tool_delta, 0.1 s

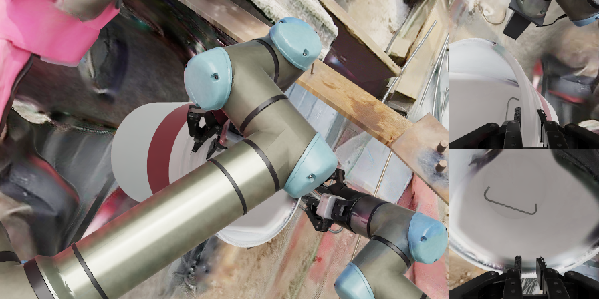R 171 1025 319, -51 69 51, 26 -44 86, 21. L -39 862 349, -45 88 -15, -88 -41 23, 21. Camera 1242, 0 93 37, 100 0 0

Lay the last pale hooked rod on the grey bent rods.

R513499508503499491499 L500500500500500500479
